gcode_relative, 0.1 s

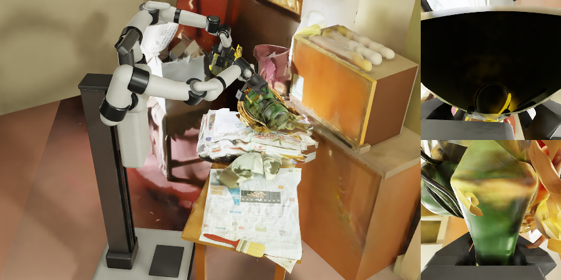R 520 316 295, 54 40 -74, -54 84 6, 37. L 297 444 350, -28 21 -94, -96 3 29, 74. Camera 479 -1534 1276, -9 82 -56, 99 11 0

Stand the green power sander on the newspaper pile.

T1 G91 G1 X2.0 Y-4.6 Z-10.1 A-0.6 B0.6 C-0.2 S0.0
T2 G91 G1 X0.0 Y0.0 Z0.0 A0.0 B0.0 C0.0 S32.9
